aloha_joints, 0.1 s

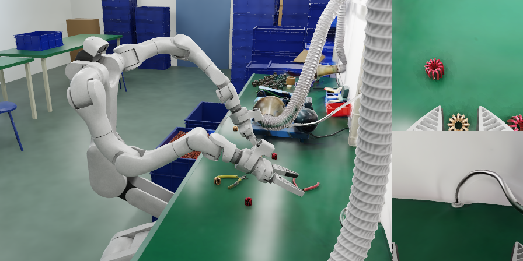R joints -67 0 0 -102 1 -54 1, 518 -219 134, 91 3 -42, 2 -100 -2, 119. L joints -24 46 137 -92 -137 18 32, 411 261 53, 50 0 -87, 0 -100 0, 36. Base. Camera 279 -1521 805, -10 93 -34, 99 10 0
[-0.423, 0.807, 2.395, -1.613, -2.385, 0.310, 0.554, 0.30, -1.167, 0.000, 0.002, -1.779, 0.016, -0.946, 0.020, 0.99, 0.000, 0.000, 0.000]

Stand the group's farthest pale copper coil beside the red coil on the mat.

[-0.403, 0.800, 2.396, -1.601, -2.374, 0.297, 0.542, 0.31, -1.167, 0.000, 0.002, -1.779, 0.016, -0.946, 0.020, 0.99, 0.000, 0.000, 0.000]
